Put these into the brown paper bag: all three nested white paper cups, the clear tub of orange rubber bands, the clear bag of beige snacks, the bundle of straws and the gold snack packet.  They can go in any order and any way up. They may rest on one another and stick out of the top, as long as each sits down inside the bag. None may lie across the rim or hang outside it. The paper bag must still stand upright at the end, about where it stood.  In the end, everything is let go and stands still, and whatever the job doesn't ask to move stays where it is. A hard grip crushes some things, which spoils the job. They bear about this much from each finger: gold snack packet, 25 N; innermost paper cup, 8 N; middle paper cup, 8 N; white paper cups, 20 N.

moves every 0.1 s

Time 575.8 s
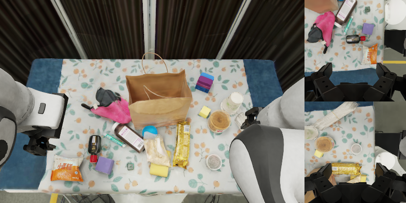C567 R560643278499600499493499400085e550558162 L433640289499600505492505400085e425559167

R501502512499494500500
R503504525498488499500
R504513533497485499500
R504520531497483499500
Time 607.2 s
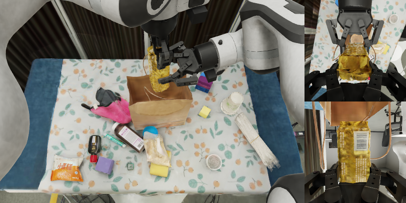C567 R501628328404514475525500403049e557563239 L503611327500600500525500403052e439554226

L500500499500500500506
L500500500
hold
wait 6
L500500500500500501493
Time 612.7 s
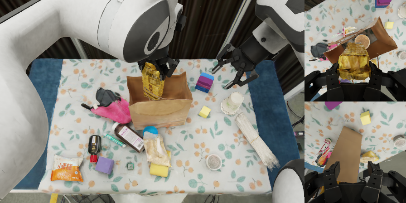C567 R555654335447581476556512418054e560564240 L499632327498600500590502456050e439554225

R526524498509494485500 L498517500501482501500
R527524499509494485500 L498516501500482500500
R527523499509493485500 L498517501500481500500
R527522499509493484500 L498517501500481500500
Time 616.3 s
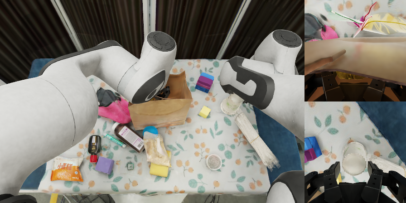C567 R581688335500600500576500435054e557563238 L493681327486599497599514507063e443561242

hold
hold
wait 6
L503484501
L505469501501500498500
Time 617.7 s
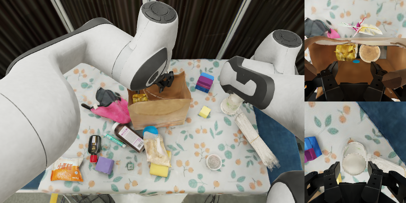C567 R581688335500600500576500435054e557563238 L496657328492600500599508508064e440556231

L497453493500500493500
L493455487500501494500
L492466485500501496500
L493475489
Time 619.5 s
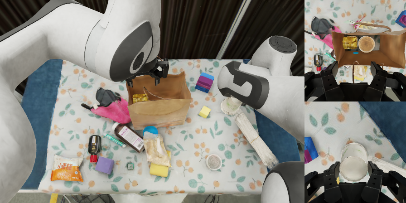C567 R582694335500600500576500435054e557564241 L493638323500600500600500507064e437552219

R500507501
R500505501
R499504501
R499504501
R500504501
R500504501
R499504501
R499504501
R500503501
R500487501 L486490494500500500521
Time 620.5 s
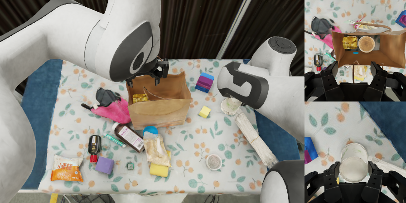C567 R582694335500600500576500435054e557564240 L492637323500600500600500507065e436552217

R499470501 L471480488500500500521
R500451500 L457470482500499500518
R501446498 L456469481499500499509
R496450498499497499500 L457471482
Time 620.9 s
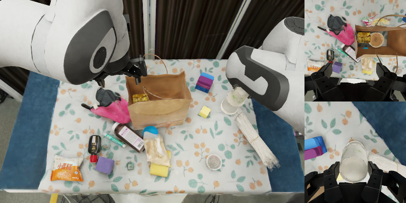C567 R581675335499600501577501436054e557559231 L475625317500600500600500507085e432551204

R490452499499494499500 L457471483
R478458498499489500500 L457470482
R472465496499485500500 L457470482
R469472495500483499500 L456470483
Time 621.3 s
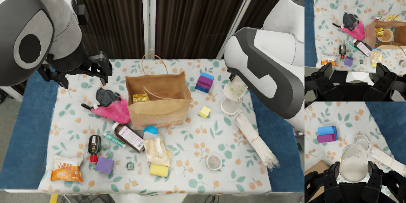C567 R571658335499600500587501451054e555555223 L456612309501600500600499507085e429551193

R470472496500483499500 L455470483
R473473496499484500500 L466476487
R476475497499486499500 L477483491
R483483499500490499500 L487492495
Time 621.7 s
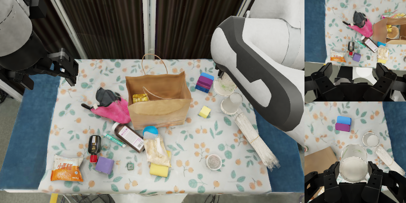C567 R559647334499600500596501472054e553553217 L444603305501600500600499507085e428552187

R481482497500490499500 L493496498
R480479496499487500500 L497498499
R481480497499489500500
R483483498500491499500
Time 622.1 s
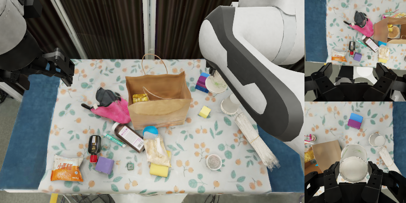C567 R551639332499600500599501489054e552553214 L442603304501600500600499507085e428552186

R486487499500491499500
R486486499500492499500
R490487499499494500500
R495492499499496500500
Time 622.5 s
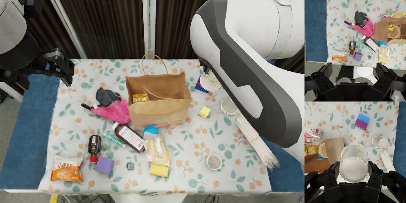C567 R546634332499600500600501500054e552552213 L442603304500600500600500507085e428552186

R494494499499497500500
R493495500500497499500
R494495499500497499500
R496495499500497499500
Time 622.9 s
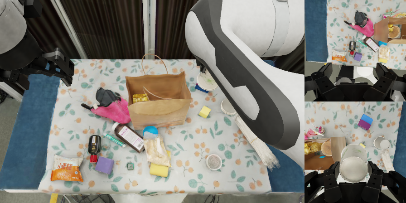C567 R543632332500600500600500505054e551552213 L442603304500600500600500507085e428552186

R497494499500497500500
R496494500
R497496500499499500500
R498499500
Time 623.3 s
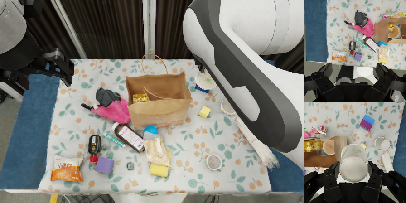C567 R541630331499600500600501508054e551552212 L442603304500600500600500507085e428552186

hold
hold
hold
hold
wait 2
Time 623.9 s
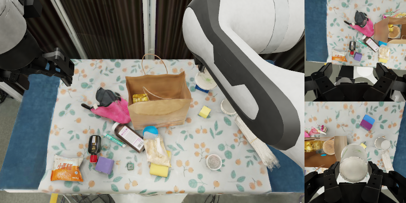C567 R541630332499600500600501508054e551552213 L442603304500600500600500507085e428552186

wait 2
R486499498
R471499497
R472499497
R475500498
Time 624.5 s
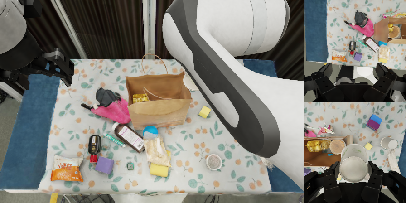C567 R531630331500600500600500508054e550552213 L442603304500600500600500507085e428552186

R475500498
R463500497
R462500496
R468500497
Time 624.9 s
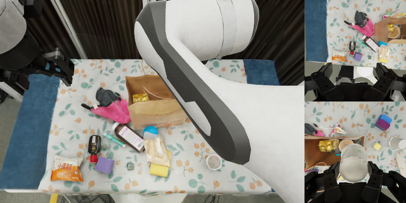C567 R517630329499600500600501508054e547553214 L442603304500600500600500507085e428552186

R468501497
R474514498
R482527499
R490532501
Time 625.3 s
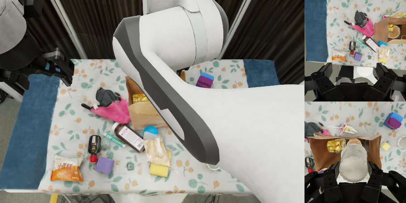C567 R507637329499600499600501508054e545554217 L442603304500600500600500507085e428552186

R495531499
R498531498500500501500
R502535498499500501500
R500537500498500502500
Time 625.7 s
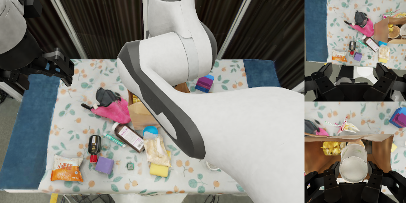C567 R506651328499600497600502507054e545555220 L442603304500600500600500507085e428552186

R499535499497499503500
R499534498497499503500
R501533498
R500529499
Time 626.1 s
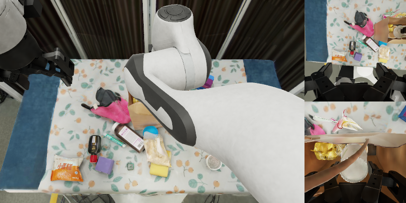C567 R506666327496600493600505508054e544557226 L442603304500600500600500507085e428552186

R499524498
R499518499
R499513500
R500511500
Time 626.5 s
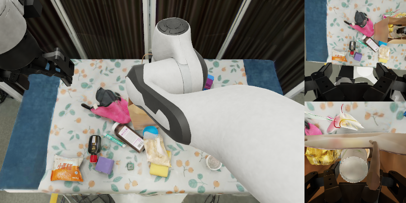C567 R506673327496600494600505508054e543558228 L442603304500600500600500507085e428552186

R500510499
R500509499
R500508500
R500507500
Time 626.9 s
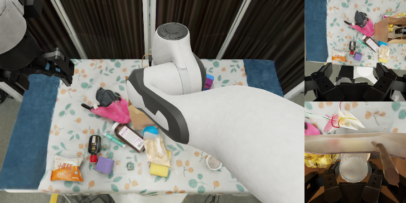C567 R506676326495600494600505508054e543559230 L442603304500600500600500507085e428552186

R500508500
R500508500
R500505500
hold
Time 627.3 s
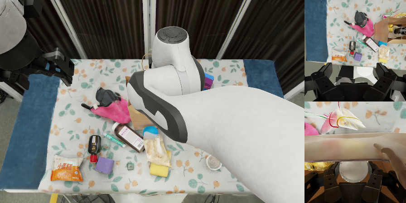C567 R506679326495600494600505508054e542559231 L442603304500600500600500507085e428552186

hold
hold
hold
hold
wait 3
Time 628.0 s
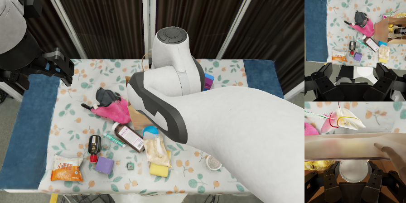C567 R506679326496600494600505508054e542559231 L442603304500600500600500507085e428552186

R500500500499500500510
R500500500499500501510
R500500500500500501507
hold
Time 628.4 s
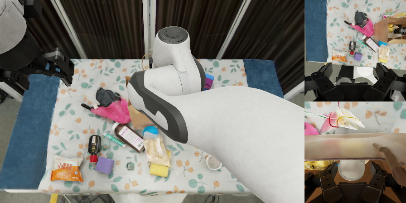C567 R506679326495600494600505508064e542559231 L442603304500600500600500507085e428552186

hold
hold
hold
hold
hold
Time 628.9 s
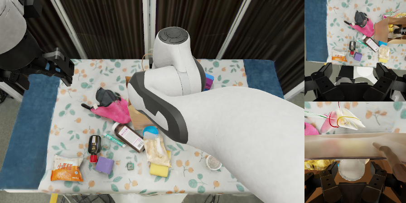C567 R506679326495600494600506508063e543559230 L442603304500600500600500507085e428552186

hold
R500485501500500499500
R500471502501500498500
R501456503502500497500
R501454502503501497500
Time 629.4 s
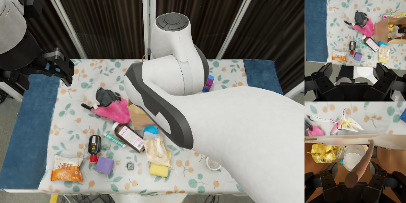C567 R506665327497600497600503508063e544556225 L442603304500600500600500507085e428552186

R503456502503501497500
R504456501502500497500
R510458497
R516459495
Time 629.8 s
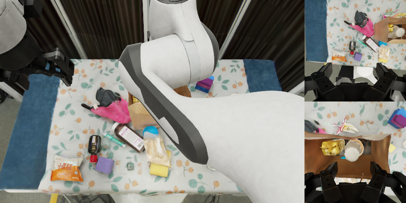C567 R509647327499600499600501508063e545554217 L442603304500600500600500507085e428552186

R518470494
R514479494
R505493496
R501499499
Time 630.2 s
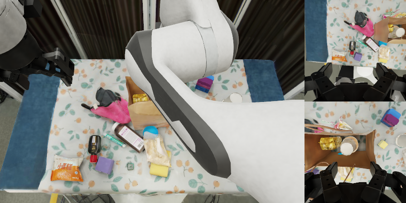C567 R513639325500600499600500508063e547552212 L442603304500600500600500507085e428552186

hold
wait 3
R515501503501501500490
R530501505501501500490
R529501504500500500493
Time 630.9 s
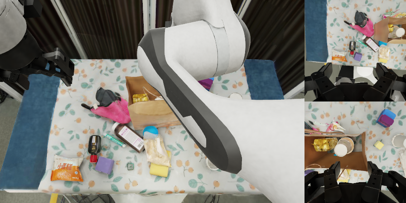C567 R521640327500600500600500507053e548552212 L442603304500600500600500507085e428552186

R525503503
R524505503500501500500
R535507505
R536510506
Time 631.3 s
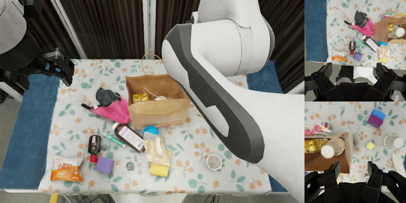C567 R533642328499600500600501506054e550552213 L442603304500600500600500507085e428552186

R530513504500501499500
R529516505
R531518505
R530519505501501500500
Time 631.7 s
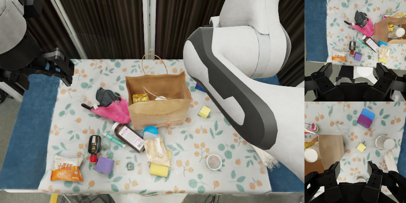C567 R546649330500600500600500504054e551553215 L442603304500600500600500507085e428552186

R528520504
R525522504500501500500
R525523505
R525523505
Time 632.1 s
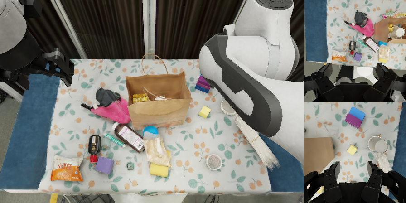C567 R557658332500600500600500503054e553554220 L442603304500600500600500507085e428552186

R525523504500501500500
R525523504
R524523505500501500500
R525524505
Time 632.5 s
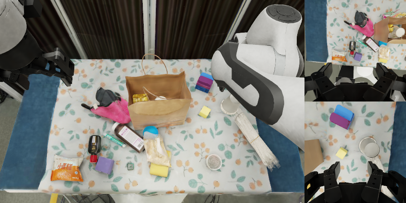C567 R568668333500600499600500501054e555556226 L442603304500600500600500507085e428552186

R525523504501501500500
R524523504
R520525503
R514524503500501500500
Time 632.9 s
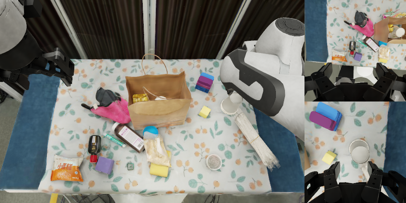C567 R578678335500600500600500500054e557559232 L442603304500600500600500507085e428552186

R510521503
R509515503
R507510502
R504509501
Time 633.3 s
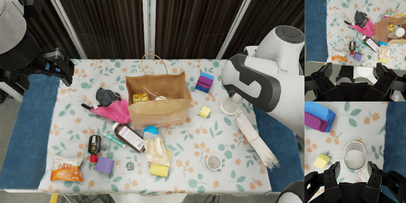C567 R581685335500600500600500499054e558561236 L442603304500600500600500507085e428552186

R501509501
R500509501
R500508500
R500507500
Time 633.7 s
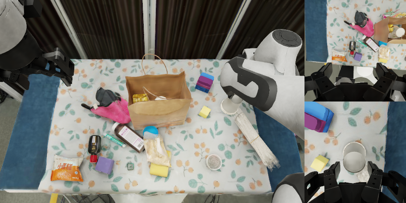C567 R581688335500600500600500499054e558563238 L442603304500600500600500507085e428552186

R500507500
R501508500
R500505500
hold
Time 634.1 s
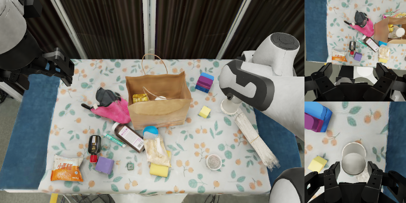C567 R581691335500600500600500499054e558563239 L442603304500600500600500507085e428552186

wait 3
R500505500
R500509500
R501512501
R500509501
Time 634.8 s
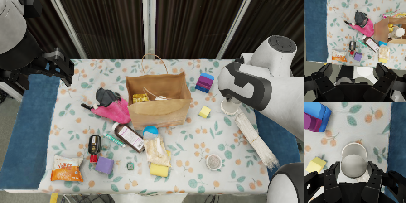C567 R581694335500600500600500499054e559564241 L442603304500600500600500507085e428552186

R500506501
R500506501
R500508501
R500509501
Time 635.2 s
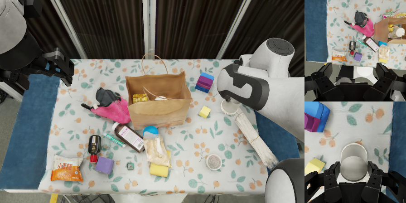C567 R581696336500600500600500499054e559565242 L442603304500600500600500507085e428552186

R500506501
R501502500
R501502500
R500502500
hold
R500484500
R500466500
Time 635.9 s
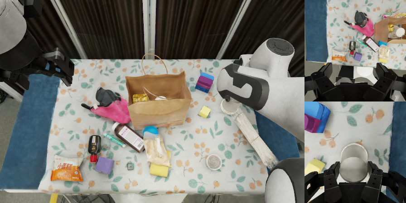C567 R581694336500600501600500499054e559564241 L442603304500600500600500507085e428552186

R500448499
R501445498
R495450498
R488451498
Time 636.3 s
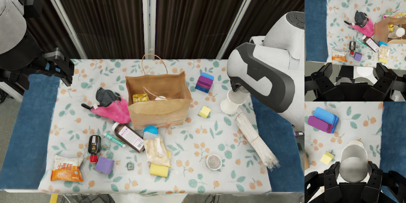C567 R580671336500600501600500499054e557558229 L442603304500600500600500507085e428552186

R475455496499499500500
R467460495499498500500
R463465494499497499500
R463465495
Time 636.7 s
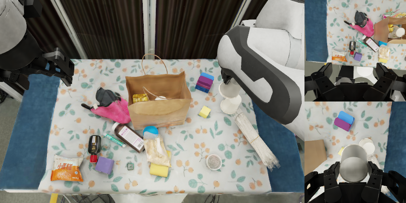C567 R565654334499600500600501503054e554554220 L442603304500600500600500507085e428552186

R464463494499498499500
R464462495
R464463495500498500500
R464464495
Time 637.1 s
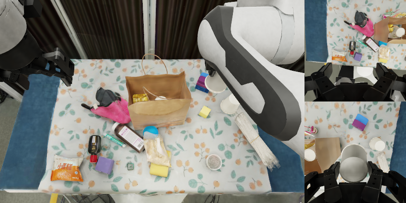C567 R549637333499600501600501506054e552553214 L442603304500600500600500507085e428552186

R471471495499499499500
R478478497499499499500
R491491500
hold
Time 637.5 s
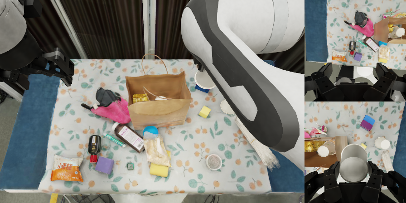C567 R541630332500600500600500508054e551552212 L442603304500600500600500507085e428552186

R503502500
R502501500
hold
hold
R485500499
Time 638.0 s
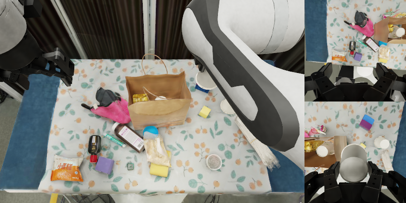C567 R541630331500600500600500508054e551552212 L442603304500600500600500507085e428552186

R470500498
R473500498
R477500498
R476499498
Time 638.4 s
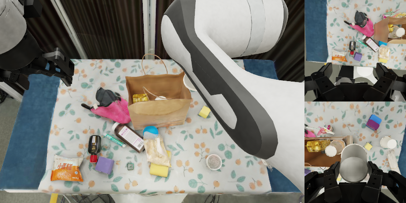C567 R530630330500600500600500508054e549552213 L442603304500600500600500507085e428552186

R464499497
R463499497
R468500498
R468500498
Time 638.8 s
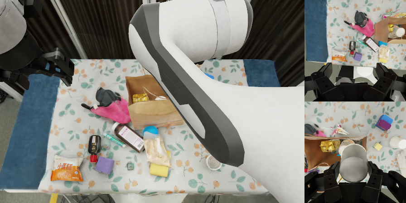C567 R514630329500600500600500508054e547553214 L442603304500600500600500507085e428552186

R470511497
R476521497
R484524499
R492527499
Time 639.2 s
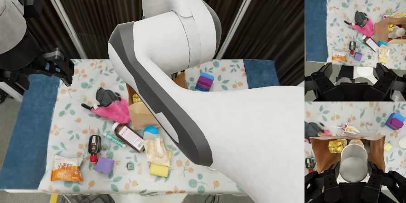C567 R505638328500600499600500508054e545554217 L442603304500600500600500507085e428552186

R499529499499500500500
R502535499
R500535499499500500500
R500534497498500500500
